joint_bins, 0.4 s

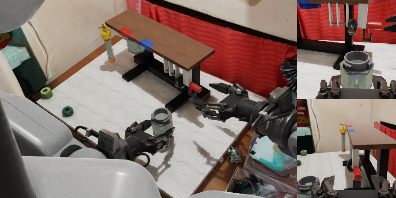R joints 24 -9 -81 121 72 7 -19, 462 -200 168, 67 70 -26, 72 -69 0, 72. L joints 154 71 -85 -126 -90 -20 -76, 423 -98 87, 81 -43 -38, -46 -89 2, 60. Camera -123 -199 736, 69 16 -70, 12 -99 -12

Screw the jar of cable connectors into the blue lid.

128 128 128 128 128 128 128 207 130 98 119 143 134 137 191 149
